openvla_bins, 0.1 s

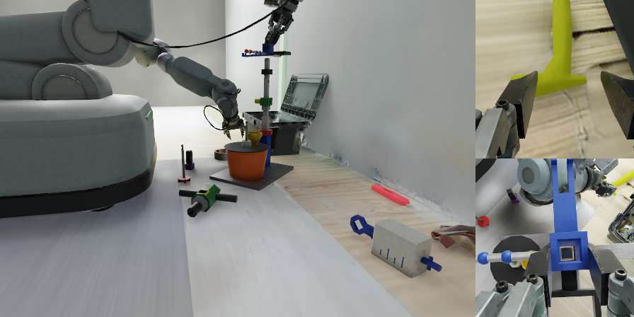R 100 -369 961, -41 76 51, 55 -23 80, 28. L -6 -96 1317, 14 49 86, 99 -15 -7, 51. Camera 331, 0 -96 -27

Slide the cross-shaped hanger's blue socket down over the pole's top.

128 130 129 128 128 128 0 128 128 128 128 128 128 130
